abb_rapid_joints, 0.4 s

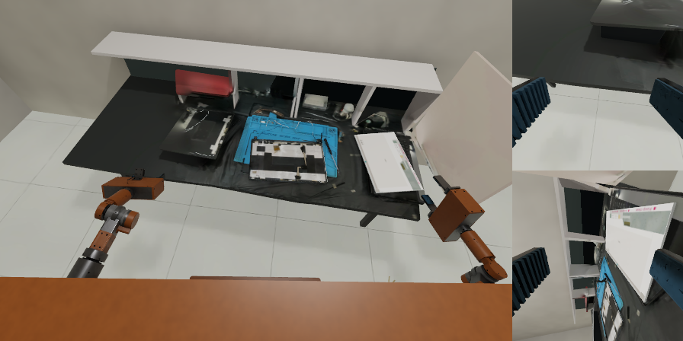R joints 94 -76 -52 -58 103 45 -19, 496 -610 145, 98 6 -21, -20 -6 -98, 88. L joints -83 -87 103 -101 14 44 -19, 548 397 113, 77 1 -64, 0 -100 -3, 88. Torso joints 72. Base. Camera 62 3 872, 57 0 -82, 1 -100 1
T_ROB_R: MoveAbsJ [93.7,-76.0,-52.2,-58.0,102.5,44.6,-19.5], vmax, fine, tool0;
T_ROB_R: g_MoveTo 88.0;
T_ROB_L: MoveAbsJ [-82.6,-86.6,102.7,-100.8,14.2,44.2,-18.6], vmax, fine, tool0;
T_ROB_L: g_MoveTo 88.0;
Set_torso [72.1];
Set_base [0.0,0.0,0.0];

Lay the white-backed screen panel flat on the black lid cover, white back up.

T_ROB_R: MoveAbsJ [93.7,-76.0,-52.2,-57.7,102.8,44.6,-19.7], vmax, fine, tool0;
T_ROB_L: MoveAbsJ [-82.6,-86.6,102.7,-100.5,14.2,44.1,-18.6], vmax, fine, tool0;
Set_torso [54.6];
Set_base [-0.1,0.0,0.0];
